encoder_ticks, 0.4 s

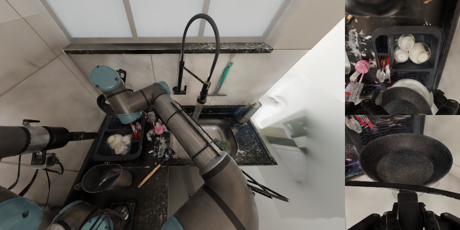R joints 125 -62 58 -133 -96 46, 636 269 473, 66 33 -68, 5 88 47, 37. L joints 73 -126 112 -102 -82 -16, 369 371 424, 46 1 -89, -1 100 0, 88. Camera 176 -30 853, 58 0 -82, -1 -100 0
3470,1338,2707,538,952,2570,37,2880,610,3321,888,1114,1870,88

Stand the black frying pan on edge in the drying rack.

3527,1430,2680,524,864,2574,0,2880,610,3321,888,1114,1870,88
